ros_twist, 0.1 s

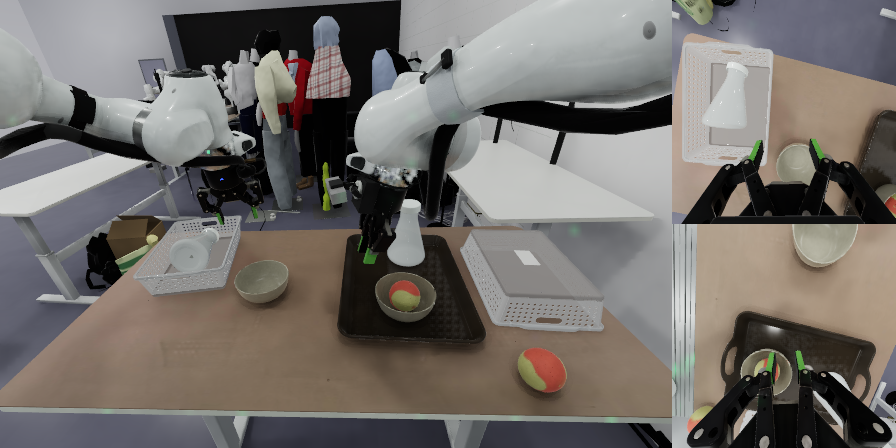R 504 -77 139, -2 25 -97, 97 24 4, 34. L 637 242 162, 26 3 -97, 25 -97 4, 78. Camera -15 -42 496, 88 5 -48, 3 -100 -5

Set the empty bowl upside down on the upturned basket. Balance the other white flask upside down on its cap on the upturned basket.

right_twist: {linear: {x: -0.002, y: 0.137, z: -0.017}, angular: {x: -0.08, y: -0.11, z: 0.12}}
right_gripper: {position: 0.034}
left_twist: {linear: {x: 0.045, y: 0.105, z: -0.019}, angular: {x: 0.05, y: -0.04, z: -0.11}}
left_gripper: {position: 0.078}
